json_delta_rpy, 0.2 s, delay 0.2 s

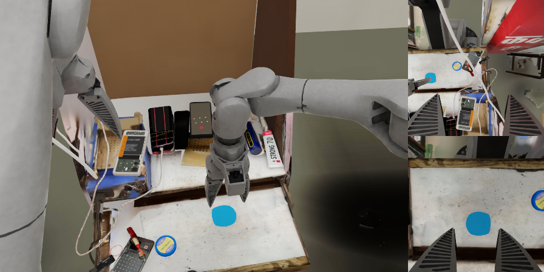R 470 -21 93, -1 0 -100, -10 99 0, 79. L 430 265 403, -2 -3 -100, -4 100 -3, 119. Camera -64 49 906, 69 -2 -73, -5 -100 -2

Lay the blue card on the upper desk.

{"right": {"position": {"x": 1.0, "y": 0.5, "z": -5.3}, "rotation": {"roll": -0.4, "pitch": -0.1, "yaw": 0.1}, "grip": 0.67}}
